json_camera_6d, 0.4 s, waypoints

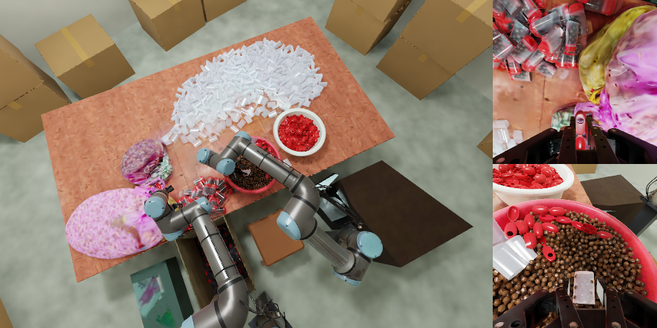R -12 35 1295, 62 25 75, 17 88 -44, 45. L -429 145 1168, -26 -7 96, -80 58 -17, 17. Camera 1349, 0 -29 -96
{"right": {"position": [-0.012, 0.035, 1.295], "rotation": [0.767, -0.401, -0.502, 0.174, 0.882, -0.438], "gripper": 0.045}, "left": {"position": [-0.429, 0.145, 1.168], "rotation": [0.547, 0.811, 0.208, -0.797, 0.580, -0.168], "gripper": 0.017}}

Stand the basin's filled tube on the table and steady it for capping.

{"right": {"position": [-0.012, 0.039, 1.299], "rotation": [0.765, -0.406, -0.500, 0.175, 0.878, -0.445], "gripper": 0.046}, "left": {"position": [-0.429, 0.145, 1.168], "rotation": [0.547, 0.811, 0.208, -0.797, 0.580, -0.168], "gripper": 0.000}}
